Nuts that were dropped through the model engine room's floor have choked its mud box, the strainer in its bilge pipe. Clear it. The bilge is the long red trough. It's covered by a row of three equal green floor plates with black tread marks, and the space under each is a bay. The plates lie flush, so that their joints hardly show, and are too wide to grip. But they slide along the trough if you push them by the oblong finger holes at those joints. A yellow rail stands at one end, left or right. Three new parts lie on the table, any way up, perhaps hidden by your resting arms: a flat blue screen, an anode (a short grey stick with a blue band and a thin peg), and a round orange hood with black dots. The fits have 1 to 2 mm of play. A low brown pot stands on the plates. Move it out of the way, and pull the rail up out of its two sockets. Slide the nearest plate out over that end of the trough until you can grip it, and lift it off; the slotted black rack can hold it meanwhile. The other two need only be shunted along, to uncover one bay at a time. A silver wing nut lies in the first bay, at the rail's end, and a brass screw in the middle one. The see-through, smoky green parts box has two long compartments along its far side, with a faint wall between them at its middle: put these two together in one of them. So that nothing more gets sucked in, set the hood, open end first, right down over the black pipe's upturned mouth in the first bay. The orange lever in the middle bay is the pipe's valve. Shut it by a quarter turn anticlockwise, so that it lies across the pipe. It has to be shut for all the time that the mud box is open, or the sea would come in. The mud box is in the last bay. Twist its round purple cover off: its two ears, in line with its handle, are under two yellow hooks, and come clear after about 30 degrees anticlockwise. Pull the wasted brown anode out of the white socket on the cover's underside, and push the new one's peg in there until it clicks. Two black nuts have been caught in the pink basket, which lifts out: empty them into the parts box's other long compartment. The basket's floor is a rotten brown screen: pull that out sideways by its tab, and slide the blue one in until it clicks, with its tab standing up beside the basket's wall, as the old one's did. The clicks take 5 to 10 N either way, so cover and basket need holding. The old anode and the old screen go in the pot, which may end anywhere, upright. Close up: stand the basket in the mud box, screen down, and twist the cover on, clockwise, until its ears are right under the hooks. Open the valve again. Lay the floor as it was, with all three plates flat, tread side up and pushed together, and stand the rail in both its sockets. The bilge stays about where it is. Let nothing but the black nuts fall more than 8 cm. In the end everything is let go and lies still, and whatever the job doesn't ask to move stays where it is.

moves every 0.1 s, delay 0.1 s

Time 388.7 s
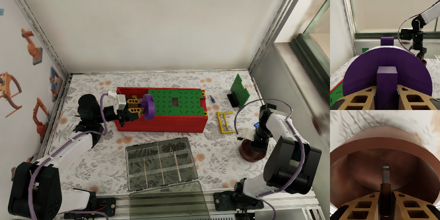C557 R607708338515598491543501590017 L482649356597498524524504403018

hold
hold
hold
hold
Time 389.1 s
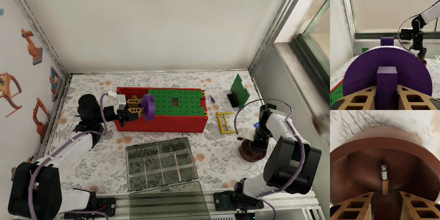C557 R607708338515598491543501590023 L482649356597498524524504403018

hold
R500497500
R500494500
R500484501
R500474501
R497466507501502501521
R493462511502504501521
